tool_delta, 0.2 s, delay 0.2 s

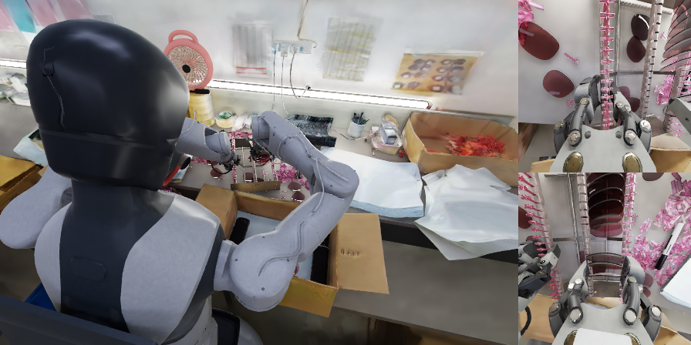R 19 684 765, -4 91 42, 100 0 10, 58. L -109 731 770, 17 84 51, 96 -26 9, 16. Camera 935, 0 71 70, 100 0 0

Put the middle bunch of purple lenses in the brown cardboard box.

R504499478500501500460 L500500500500500500484
